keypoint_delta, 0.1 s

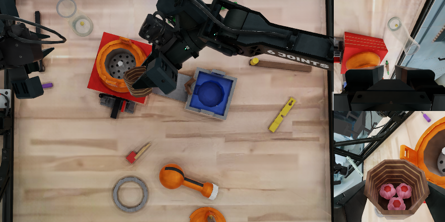R -60 671 98, -76 46 -46, 9 77 63, 57. L -258 663 167, 49 78 39, -20 -33 92, 20. Camera 865, -1 100 4, 100 1 0

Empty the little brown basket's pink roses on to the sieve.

R472496493506529520500468464 L500500500501502496499499504
